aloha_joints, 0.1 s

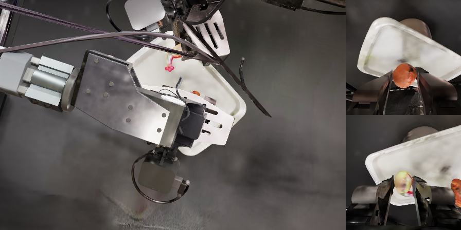R joints -17 19 -11 9 71 -48, 118 5 171, -10 24 -96, -87 -49 -3, 25. L joints -9 24 -15 26 79 87, 20 -17 161, 42 -8 -91, 21 98 1, 32. Camera -167 -12 703, 29 3 -96, 13 -99 1
[-0.150, 0.426, -0.259, 0.446, 1.384, 1.512, 0.45, -0.305, 0.323, -0.191, 0.161, 1.244, -0.844, 0.34]

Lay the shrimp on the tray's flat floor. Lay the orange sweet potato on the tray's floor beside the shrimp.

[-0.138, 0.428, -0.216, 0.458, 1.341, 1.522, 0.39, -0.297, 0.351, -0.167, 0.179, 1.220, -0.889, 0.28]
